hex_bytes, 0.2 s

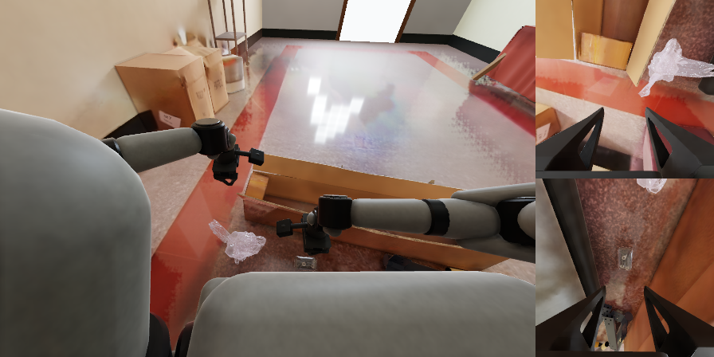R 134 557 266, -1 100 1, 3 -1 100, 58. L -120 431 439, -1 98 17, 1 17 -98, 63. Base. Camera 732, 0 71 70, 100 0 0

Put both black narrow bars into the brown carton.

77C7975B88107F481058A8008008008008008004D4800800800
